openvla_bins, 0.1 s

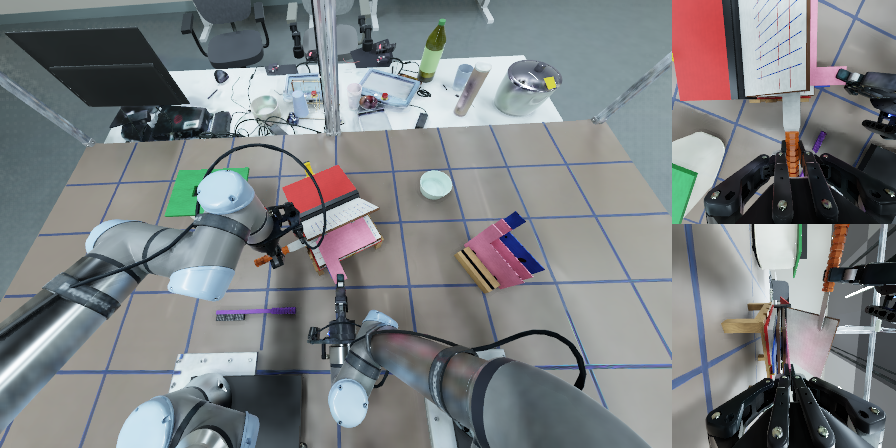R 13 162 687, -4 -91 42, -6 -42 -91, 3. L -158 79 637, 5 42 91, 43 81 -40, 21. Camera 810, -5 -42 -91

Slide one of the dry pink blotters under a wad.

127 127 129 128 128 128 0 128 128 128 128 128 128 0
